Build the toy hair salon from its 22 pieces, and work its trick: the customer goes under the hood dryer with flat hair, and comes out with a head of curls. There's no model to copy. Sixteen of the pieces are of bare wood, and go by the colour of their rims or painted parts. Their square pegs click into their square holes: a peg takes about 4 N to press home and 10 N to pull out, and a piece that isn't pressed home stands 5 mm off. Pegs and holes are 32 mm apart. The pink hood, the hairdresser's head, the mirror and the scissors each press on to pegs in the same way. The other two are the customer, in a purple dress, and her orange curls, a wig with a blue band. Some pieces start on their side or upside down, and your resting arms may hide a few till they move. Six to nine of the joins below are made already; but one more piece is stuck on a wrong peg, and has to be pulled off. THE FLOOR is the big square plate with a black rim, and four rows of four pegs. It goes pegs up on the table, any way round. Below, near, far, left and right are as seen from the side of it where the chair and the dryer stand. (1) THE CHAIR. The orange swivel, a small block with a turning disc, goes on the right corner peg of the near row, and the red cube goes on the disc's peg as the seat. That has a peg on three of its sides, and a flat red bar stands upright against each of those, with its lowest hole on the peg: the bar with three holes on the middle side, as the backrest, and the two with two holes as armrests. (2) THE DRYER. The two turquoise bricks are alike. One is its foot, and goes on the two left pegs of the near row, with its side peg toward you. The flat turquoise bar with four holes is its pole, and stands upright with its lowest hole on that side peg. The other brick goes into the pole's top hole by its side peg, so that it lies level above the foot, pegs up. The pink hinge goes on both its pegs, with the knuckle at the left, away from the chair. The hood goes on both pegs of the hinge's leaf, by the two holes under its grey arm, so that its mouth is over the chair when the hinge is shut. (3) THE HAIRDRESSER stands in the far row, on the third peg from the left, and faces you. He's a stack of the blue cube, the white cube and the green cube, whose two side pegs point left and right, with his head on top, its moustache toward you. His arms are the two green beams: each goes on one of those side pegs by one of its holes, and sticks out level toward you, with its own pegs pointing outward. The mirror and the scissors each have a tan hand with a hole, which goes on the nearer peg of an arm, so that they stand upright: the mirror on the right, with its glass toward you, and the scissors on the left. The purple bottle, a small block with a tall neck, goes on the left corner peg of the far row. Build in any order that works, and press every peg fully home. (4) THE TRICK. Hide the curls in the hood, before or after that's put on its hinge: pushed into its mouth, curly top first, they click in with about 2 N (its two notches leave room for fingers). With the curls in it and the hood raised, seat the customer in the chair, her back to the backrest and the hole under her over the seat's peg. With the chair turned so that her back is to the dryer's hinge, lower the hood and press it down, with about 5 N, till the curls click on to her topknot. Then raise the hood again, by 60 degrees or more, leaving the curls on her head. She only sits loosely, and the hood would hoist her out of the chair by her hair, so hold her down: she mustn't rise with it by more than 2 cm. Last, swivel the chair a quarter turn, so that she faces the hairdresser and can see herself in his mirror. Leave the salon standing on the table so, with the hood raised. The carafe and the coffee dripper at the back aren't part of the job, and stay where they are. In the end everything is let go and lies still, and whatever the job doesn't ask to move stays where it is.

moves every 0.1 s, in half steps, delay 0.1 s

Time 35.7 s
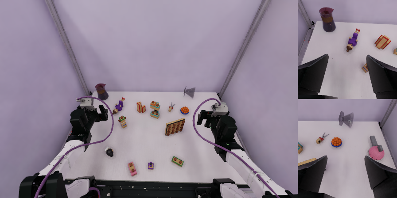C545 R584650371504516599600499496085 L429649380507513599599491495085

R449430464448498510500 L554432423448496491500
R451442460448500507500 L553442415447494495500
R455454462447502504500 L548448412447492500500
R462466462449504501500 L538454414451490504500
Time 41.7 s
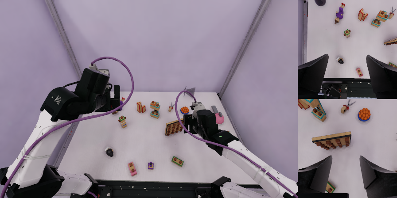C545 R557661359485551585599500517063 L456609351502558581600500497085

R462542510528478507500 L491494499
R461540512530478508500 L491492499
R468532512524482507500 L490494501
R468536507522482506500 L490492501
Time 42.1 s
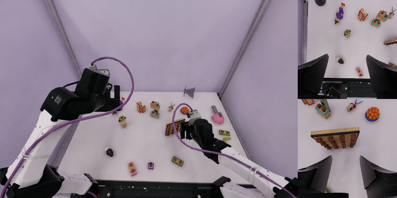C545 R553672359478545586597500524063 L456609351502558581600500497085

R469524510522484506500 L493494500
R471524506522484506500 L493492500
R474522513519486504500 L493494500
R476508518518488506500 L491494499
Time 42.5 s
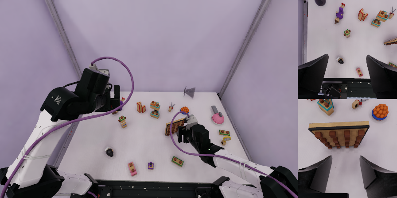C545 R550680359474542587596500528063 L456609351502558581600500497085

R478500522516490505500 L493492500
R481498517514490504500 L493494500
R486496508512492503500 L491492499
R488496509511492502500 L493492500
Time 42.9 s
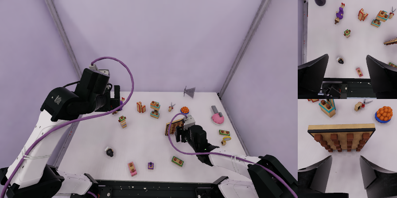C545 R548682362472539588595500530063 L456609351502558581600500497085

R490498510509492501500 L493494500
R489502512507492500500 L493492500
R489500515507492500500 L491492499
R490492513508494502500 L491494499
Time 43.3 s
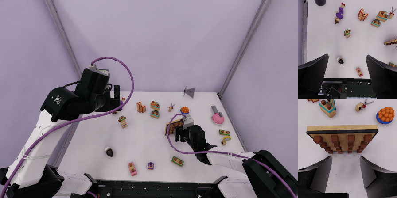C545 R547684363472539588595500531063 L456609351502558581600500497085

R490482513510494503500 L490492501
R493478512511494504500 L491492499
R494476510511494504500 L493492500
R494478510511494504500 L493492500
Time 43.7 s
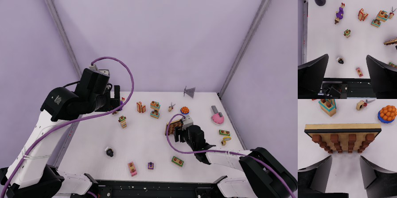C545 R547685364471539587595500531063 L456609351502558581600500497085

R495480509511494502500 L491494499
R495482509511496502500 L491492499
R496484507509496501500 L493492500
R498484508508496502500 L491492499
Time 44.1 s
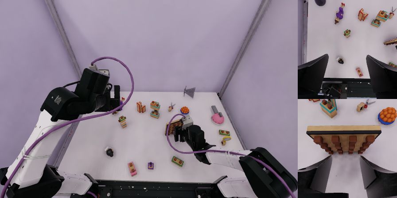C545 R546684364471538588595500532063 L456609351502558581600500497085

R496484507508496502500 L490492501
R496484507508496502500 L491492499
R498484508508496502500 L493494500
R498484508509496501500 L493494500
R498484508508496502500 L493494500
R498484508508496502500 L490494501
R498484508508496502500 L493492500
R498484508508496502500 L493494500
R498484508508496502500 L493494500
R497486505509496501500 L490494501
R496490502506496501500 L490494501
R499494502 L493494500
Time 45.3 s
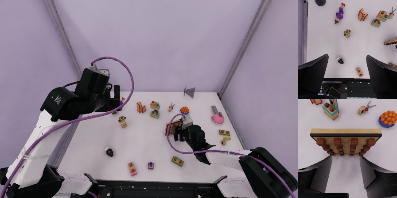C545 R545683365469536588594500533063 L456609351502558581600500498085

L494494499
L493494500
R503502499 L493494500
R504502500 L491492499
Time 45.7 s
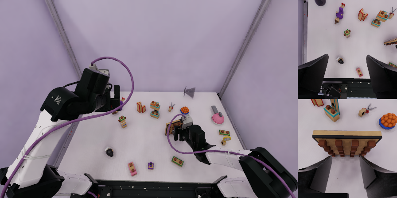C545 R545682365468534588594500534063 L456609351502558581600500498085

R502506508 L493494500
R498510515 L491494499
R498512520 L493494500
R494506522 L493494500
R496494519 L491494499
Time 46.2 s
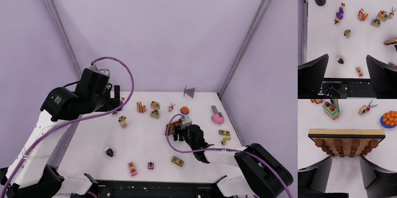C545 R545685366468536587594500534063 L456609351502558581600500498085

R496492519 L490494501
R496494519 L490494501
R495498520 L491492499
R496498519 L493492500
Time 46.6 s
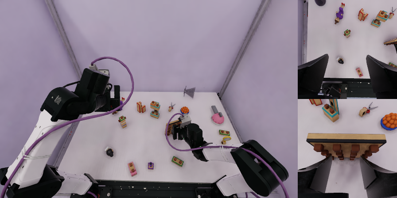C545 R544685368468536588594500534063 L456609351502558581600500498085

R497496512 L493494500
R500494507 L493494500
R501494505 L493494500
R501496505 L493494500
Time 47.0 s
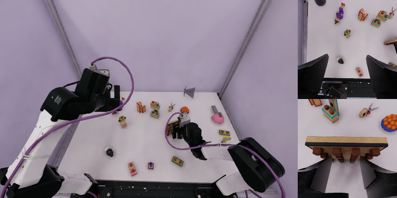C545 R543685370468535588594500534063 L456609351502558581600500498085

R501496505 L490494501
R501496505 L493494500
R502496504 L493494500
R502496504 L493494500
R502498504 L491494499
R501498503 L493494500
L493494500
L491494499
L491494499
L493494500
L493494500
L490492501
L490494501
L490494501
L493494500
L494494499
L494494499
L494494499
L493494500
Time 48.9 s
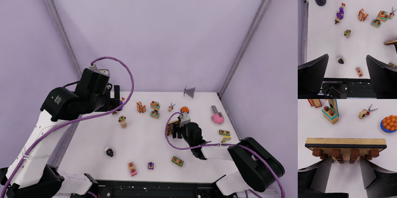C545 R543685370468535588594500534063 L456609351502558581600500498085

L493494500
L493494500
L496494500
R500500500501502498460 L496494500
